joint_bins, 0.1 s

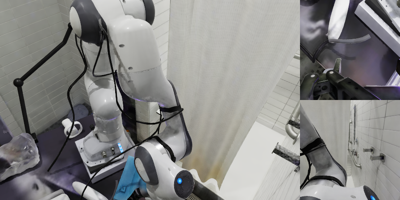R joints -9 7 -77 -153 -7 120 -39, -37 -250 530, -25 57 -79, 72 65 24, 84. Camera -172 -637 1370, 36 62 -70, 86 -50 0

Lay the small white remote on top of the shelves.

125 130 127 124 124 133 130 254
